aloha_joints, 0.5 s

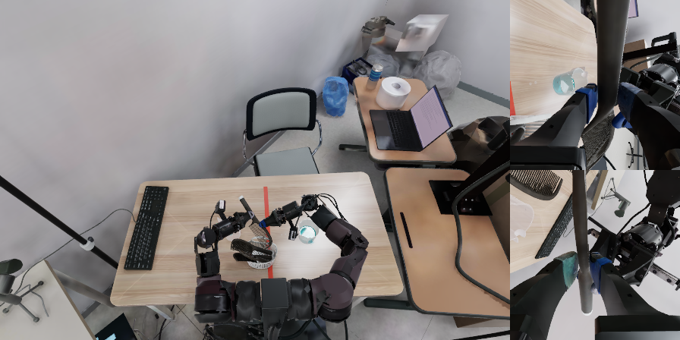R joints 61 30 -69 68 -57 -29 75, 300 20 261, -22 90 -38, -55 21 81, 10. L joints -13 -12 -9 106 -75 11 70, 334 57 276, 55 -78 -29, -14 -43 89, 18. Camera -154 30 1267, 57 1 -82, -3 -100 -3
[-0.227, -0.205, -0.152, 1.851, -1.307, 0.199, 1.226, 0.19, 1.063, 0.525, -1.210, 1.182, -0.990, -0.508, 1.309, 0.10]

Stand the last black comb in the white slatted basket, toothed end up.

[-0.214, -0.213, -0.175, 1.869, -1.319, 0.201, 1.242, 0.45, 1.058, 0.524, -1.214, 1.191, -1.002, -0.499, 1.299, 0.00]
